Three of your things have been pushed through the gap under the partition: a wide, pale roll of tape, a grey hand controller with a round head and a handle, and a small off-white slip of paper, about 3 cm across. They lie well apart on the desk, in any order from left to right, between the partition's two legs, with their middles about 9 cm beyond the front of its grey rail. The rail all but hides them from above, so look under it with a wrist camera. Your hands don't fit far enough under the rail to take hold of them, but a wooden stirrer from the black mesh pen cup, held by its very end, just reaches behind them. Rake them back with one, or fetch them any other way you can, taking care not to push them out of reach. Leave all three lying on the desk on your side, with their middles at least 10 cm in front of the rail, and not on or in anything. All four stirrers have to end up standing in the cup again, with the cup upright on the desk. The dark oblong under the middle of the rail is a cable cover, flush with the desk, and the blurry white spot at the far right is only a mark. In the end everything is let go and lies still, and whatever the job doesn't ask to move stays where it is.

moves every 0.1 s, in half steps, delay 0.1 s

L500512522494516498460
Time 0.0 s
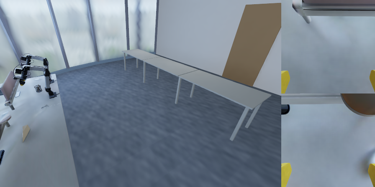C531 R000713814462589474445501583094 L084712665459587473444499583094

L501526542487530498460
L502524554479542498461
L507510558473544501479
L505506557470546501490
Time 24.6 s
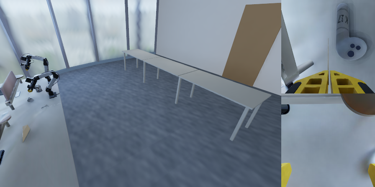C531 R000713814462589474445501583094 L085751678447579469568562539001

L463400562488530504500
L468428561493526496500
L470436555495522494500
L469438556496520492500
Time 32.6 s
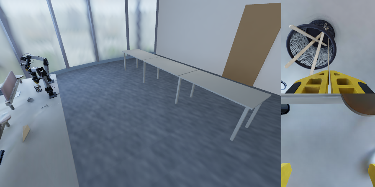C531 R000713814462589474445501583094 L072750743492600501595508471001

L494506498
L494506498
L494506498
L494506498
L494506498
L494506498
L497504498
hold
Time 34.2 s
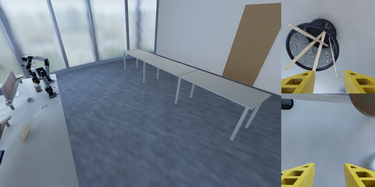C531 R000716812462588472437498577034 L071751742492600501595508471033

R536512476503464514500 L497408501505502525500
R527508482502472511500 L492408502505502528500
R531510480502468511500 L499406487507494532500
R534514475503464514500 L511410469506488531500
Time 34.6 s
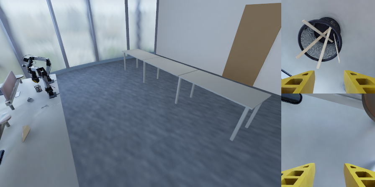C531 R000718809461586467426492567034 L070744742485599504594516471033

R535514478504466512500 L511418469505488528500
R533512479504466512500 L516436448503480524500
R531510480504468512500 L522460433499474516500
R532514478505466513500 L533476416497468512500
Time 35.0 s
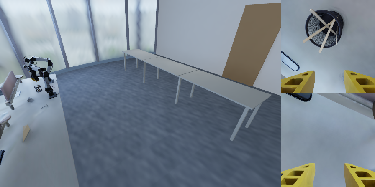C531 R003719806461584462417486554034 L073735737474597505594526477033

R522510486503474509500 L528488437496476507500
R521510487505476511500 L522488435497476508500
R522512486507474512500 L519488426496474509500
R527514485507470514500 L523484412497468512500
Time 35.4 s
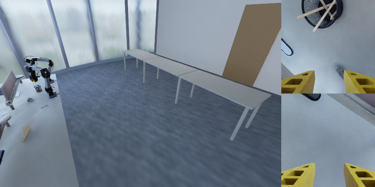C531 R007721803462583458411480542034 L076734726471596500595529490033

R518510491505478513500 L520482431497478512500
R521512490505476513500 L517482432497480512500
R525514485507472514500 L516486426498478513500
R528516483507468514500 L515484421500476514500
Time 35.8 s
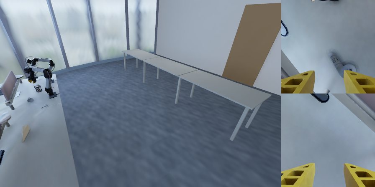C531 R011722801463581455408474529034 L078732713467594494594533506033

R528514483507468514500 L518482423500476514500
R528516483507470514500 L519482426498478513500
R528516483506470516500 L519484426498478513500
R520512489505478513500 L513486449498486511500
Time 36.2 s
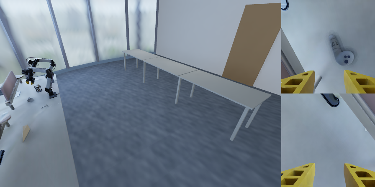C531 R016724798466580450406468512034 L080731698463592487589539522033

R518512491505478513500 L513484449499488509500
R519514486505476513500 L512480440498484511500
R525516485507472514500 L512476426497480512500
R518512488507478512500 L507476444498486511500
